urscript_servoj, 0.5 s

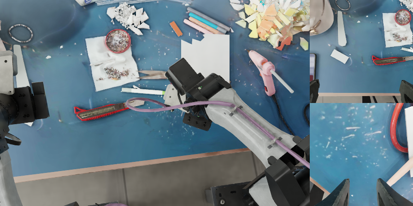R joints 29 90 56 -56 7 -33, 235 -124 77, 7 -11 -99, 88 -47 11, 29. L joints 12 75 91 -79 6 11, 277 269 308, 46 -2 -89, -2 -100 1, 90. Camera 61 23 1056, 21 -3 -98, -14 -99 0
servoj([0.5089, 1.5733, 0.9737, -0.9689, 0.1287, -0.5683]) # right
rq_move(172) # right
servoj([0.2045, 1.3134, 1.5923, -1.3856, 0.1099, 0.1990]) # left
rq_move(0) # left

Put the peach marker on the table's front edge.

servoj([-0.0532, 1.3824, 0.7239, -0.6937, -0.2568, -0.8308]) # right
rq_move(169) # right
